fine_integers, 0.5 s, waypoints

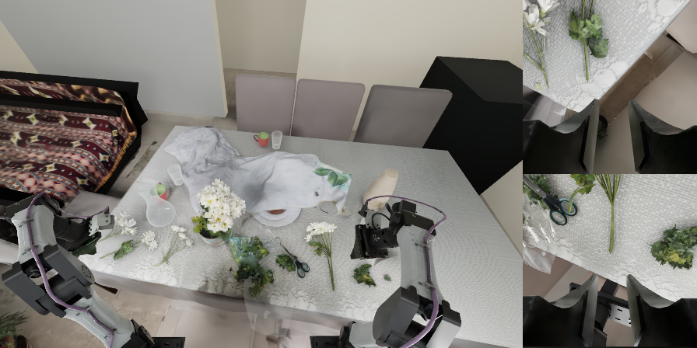R 244 -370 170, 28 34 -90, 10 -94 -33, 31. L 279 541 157, 15 -30 -94, -89 -46 1, 31. Camera -55 -34 893, 68 -1 -73, -1 -100 1
24421,-36956,16963,-27611,-736,-4163,3076,27905,54082,15657,25029,-15143,4332,3091

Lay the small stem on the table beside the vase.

24419,-36936,16963,-27614,-730,-4171,3080,27815,54045,15814,25073,-15052,4381,3008
